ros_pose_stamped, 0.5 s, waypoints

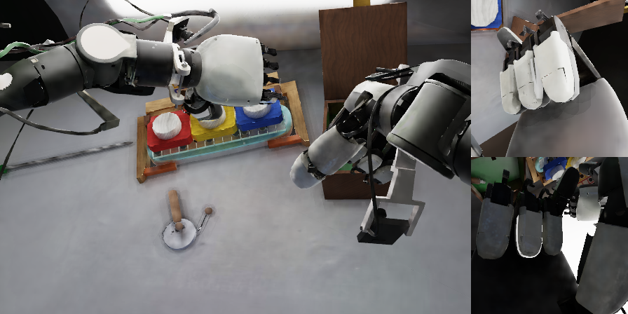R 378 -100 190, 2 97 -25, -85 15 51, 24, tips 39 100 69, 42 49 74, 22 76 5, 36 77 -8, 48 76 -26. L 553 38 104, -6 -2 -100, 31 -95 0, 52, tips 36 -106 67, 36 -27 70, 23 -70 6, 37 -68 -8, 51 -65 -21. Camera 6 -211 719, 56 29 -77, 20 -96 -22
right_pose: {position: {x: 0.3780, y: -0.0996, z: 0.1901}, orientation: {x: -0.379, y: 0.692, z: 0.533, w: 0.305}}
right_gripper: {position: 0.0244}
right_thumb: {thumb_x: 0.0390, thumb_y: 0.0996, thumb_z: 0.0687}
right_index: {index_x: 0.0424, index_y: 0.0490, index_z: 0.0744}
right_middle: {middle_x: 0.0224, middle_y: 0.0763, middle_z: 0.0054}
right_ring: {ring_x: 0.0356, ring_y: 0.0770, ring_z: -0.0079}
right_little: {little_x: 0.0478, little_y: 0.0758, little_z: -0.0259}
left_pose: {position: {x: 0.5525, y: 0.0378, z: 0.1038}, orientation: {x: 0.987, y: 0.158, z: -0.029, w: 0.005}}
left_gripper: {position: 0.0519}
left_thumb: {thumb_x: 0.0360, thumb_y: -0.1056, thumb_z: 0.0673}
left_index: {index_x: 0.0363, index_y: -0.0274, index_z: 0.0699}
left_middle: {middle_x: 0.0231, middle_y: -0.0699, middle_z: 0.0056}
left_ring: {ring_x: 0.0373, ring_y: -0.0681, ring_z: -0.0084}
left_little: {little_x: 0.0508, little_y: -0.0654, little_z: -0.0211}

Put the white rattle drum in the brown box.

right_pose: {position: {x: 0.3771, y: -0.0961, z: 0.1899}, orientation: {x: -0.380, y: 0.691, z: 0.534, w: 0.304}}
right_gripper: {position: 0.0309}
right_thumb: {thumb_x: 0.0391, thumb_y: 0.0993, thumb_z: 0.0686}
right_index: {index_x: 0.0424, index_y: 0.0492, index_z: 0.0743}
right_little: {little_x: 0.0479, little_y: 0.0758, little_z: -0.0259}
left_pose: {position: {x: 0.4894, y: 0.0908, z: 0.1017}, orientation: {x: 0.981, y: 0.180, z: -0.073, w: 0.016}}
left_gripper: {position: 0.0372}
left_thumb: {thumb_x: 0.0363, thumb_y: -0.1016, thumb_z: 0.0667}
left_index: {index_x: 0.0366, index_y: -0.0307, index_z: 0.0692}
